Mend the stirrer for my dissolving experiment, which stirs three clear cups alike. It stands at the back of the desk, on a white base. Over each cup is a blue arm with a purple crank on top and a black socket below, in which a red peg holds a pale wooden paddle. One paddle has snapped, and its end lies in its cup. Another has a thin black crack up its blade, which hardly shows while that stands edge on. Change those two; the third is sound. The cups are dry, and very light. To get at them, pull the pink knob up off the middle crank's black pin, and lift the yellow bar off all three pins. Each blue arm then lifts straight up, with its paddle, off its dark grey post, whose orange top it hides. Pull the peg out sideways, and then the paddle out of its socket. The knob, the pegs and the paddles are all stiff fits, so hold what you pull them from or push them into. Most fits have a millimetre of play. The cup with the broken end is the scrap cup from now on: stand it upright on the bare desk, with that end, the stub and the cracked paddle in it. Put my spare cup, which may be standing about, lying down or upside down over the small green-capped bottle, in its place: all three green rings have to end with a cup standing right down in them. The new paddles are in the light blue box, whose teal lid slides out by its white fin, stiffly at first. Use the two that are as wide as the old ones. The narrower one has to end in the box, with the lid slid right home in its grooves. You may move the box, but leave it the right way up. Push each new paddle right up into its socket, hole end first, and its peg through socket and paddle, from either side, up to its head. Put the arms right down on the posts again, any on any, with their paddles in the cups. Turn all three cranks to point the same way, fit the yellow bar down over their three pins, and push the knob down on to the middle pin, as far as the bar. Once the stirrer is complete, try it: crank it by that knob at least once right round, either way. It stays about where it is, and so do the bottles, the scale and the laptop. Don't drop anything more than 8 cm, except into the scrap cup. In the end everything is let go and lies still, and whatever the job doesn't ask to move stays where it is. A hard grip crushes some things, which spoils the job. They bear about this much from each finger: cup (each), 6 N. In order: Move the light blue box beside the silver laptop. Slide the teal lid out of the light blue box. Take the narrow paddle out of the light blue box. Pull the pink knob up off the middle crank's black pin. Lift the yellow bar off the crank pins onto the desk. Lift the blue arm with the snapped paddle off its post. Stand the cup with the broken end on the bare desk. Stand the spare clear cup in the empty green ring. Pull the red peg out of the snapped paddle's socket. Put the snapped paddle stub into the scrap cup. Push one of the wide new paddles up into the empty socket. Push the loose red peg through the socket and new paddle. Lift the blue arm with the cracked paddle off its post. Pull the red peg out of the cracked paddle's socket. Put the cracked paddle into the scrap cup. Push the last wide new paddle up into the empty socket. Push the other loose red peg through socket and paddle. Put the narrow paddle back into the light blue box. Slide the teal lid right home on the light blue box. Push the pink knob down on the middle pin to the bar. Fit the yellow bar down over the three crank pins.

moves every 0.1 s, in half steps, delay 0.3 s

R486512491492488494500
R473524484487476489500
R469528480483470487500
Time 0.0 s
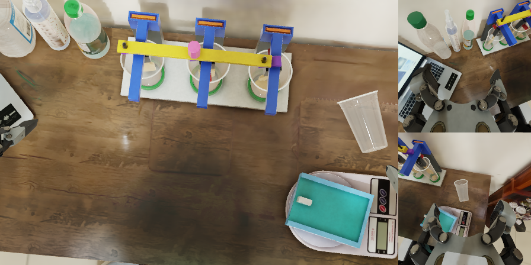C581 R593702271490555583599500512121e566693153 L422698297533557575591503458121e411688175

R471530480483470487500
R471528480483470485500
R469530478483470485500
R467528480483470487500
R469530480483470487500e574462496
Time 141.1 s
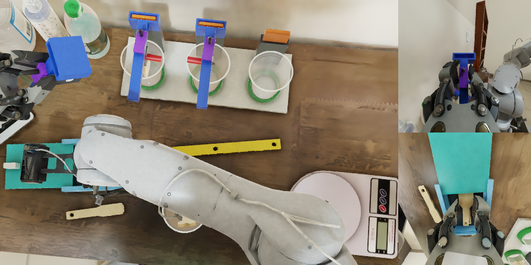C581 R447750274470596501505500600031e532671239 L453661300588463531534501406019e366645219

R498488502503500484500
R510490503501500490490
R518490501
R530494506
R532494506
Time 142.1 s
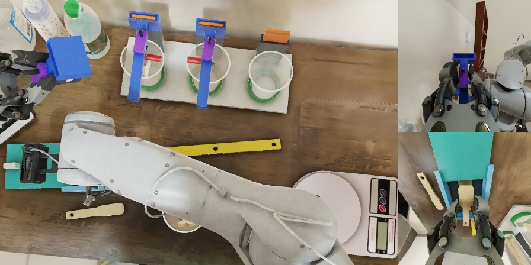C581 R452743274484599501504499600030e531667241 L453661300588463531534501406019e366645219

R500490506e505484510
R506500506
R502500504
hold
hold
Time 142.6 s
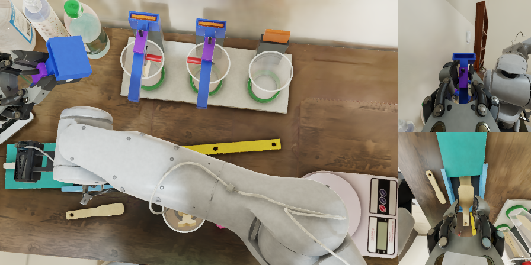C581 R452737274484599502504499600030e537665243 L453661300588463531534501406019e366645219

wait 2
R526492502501512510490
R552484505503526520490
R570486508501530524490
R568488506501530524490
R564488504499530524490e611520481
R564490504498530526490e604518470
R562492506498530526490
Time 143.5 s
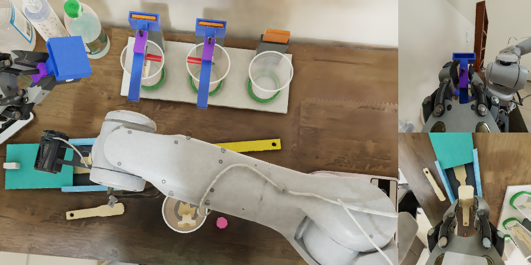C581 R463733276469595509524499597030e554669242 L453661300588463531534501406019e366645219

R560494504494530526490
R556494503494528526490
R556494505494528526490
R554496503492528526490
R552496503492530526490
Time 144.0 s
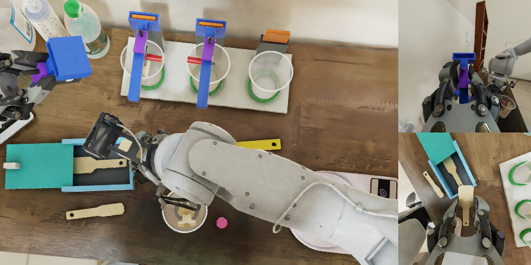C581 R476730277450585518547510587030e577675233 L453661300588463531534501406019e366645219

R544498503493524522490 L527502486506498500490
R536500500493518518490 L552502471514494503490
R532498502493518518490e525514451 L566502460514494503490
R522500499495512512490e514512465 L544502473508498502490
R520502499495512512490 L544502471510498501490
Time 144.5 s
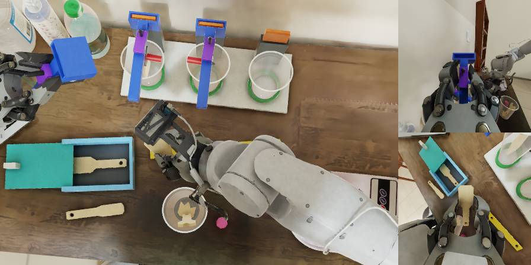C581 R487729278438574526562526574030e591678220 L458661298587463531536507407019e366646219

R520496501495514516490 L556504469516492503490
R528498502495516516490 L566502460514494503490
R520500501495510512490 L544500473508498500490
R520500499495510512490 L544500473508498500490
R524496503495514516490 L556504469514492503490
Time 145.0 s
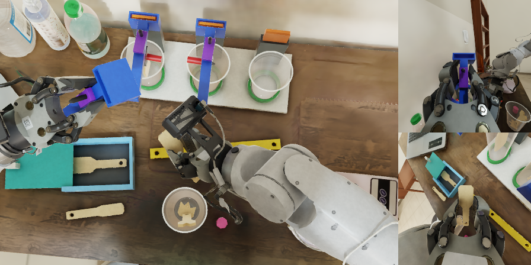C581 R492728279432566531566537565030e596680211 L472662290587462532541520411019e368651218

R528500502493516518490 L564502460516494503490e521548489
R520502501495512512490 L544500473508498500490e515536489
R518500501495510512490 L541496476510494499490
R520494503493512516490 L554500471516492503490
R526498504493516518490 L564502460514494503490
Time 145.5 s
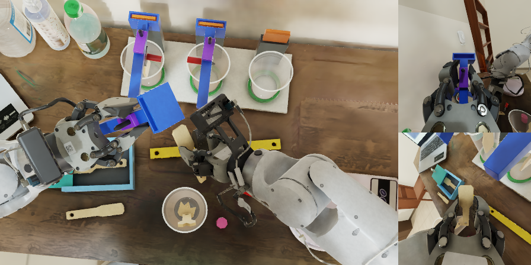C581 R497727280428559536567548556030e599680204 L485662283587461531544530415019e372658218

R520502501495510512490 L544500475508496500490
R518502499495510512490 L544498473508498500490
R522496505495514516490 L556502469514494503490
R526498504493514518490 L564498462516494501490
R518502501495510512490 L544496475510496501490
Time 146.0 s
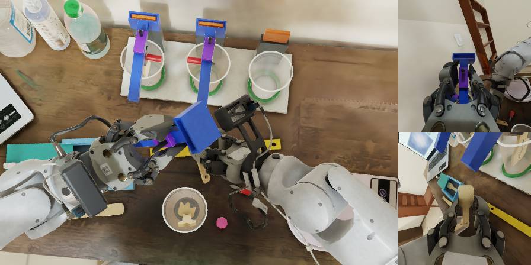C581 R501725281424549542565560547030e602680199 L497663276586460532548542423019e377667217

R518502501495510512490e499506476 L544496475510496501490
R518496503493512518490 L556500469516494503490e541542488
R524498505493514518490 L564500462516494503490e549548487
R518500501495510512490 L541500478508494500490
R522498503493512518490 L517500489
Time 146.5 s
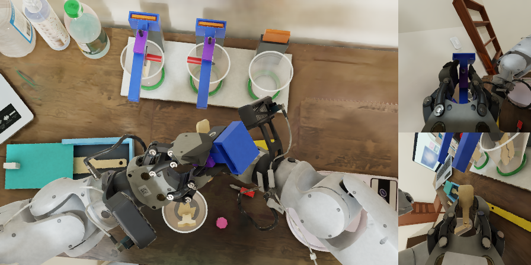C581 R505724282422540548560571537030e603680193 L511663268586458531550554432019e384675217

R528490508490518527490
R536492508490520529490
R534492506490520531490
R534492508490520531490
R534490508490518531490
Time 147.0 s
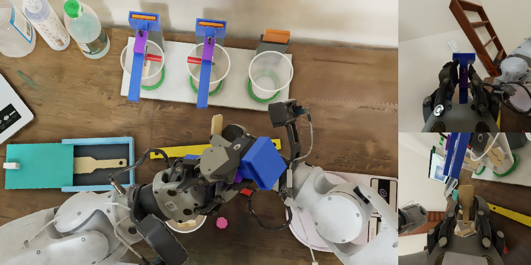C581 R510721283422527556547584526030e603680188 L516662265585457531552556436019e389680215

R532486508490518531490
R529486510492518532490e484514469
R527482510492518534490e480518471
R527482510492518536490
R527478510494516536490
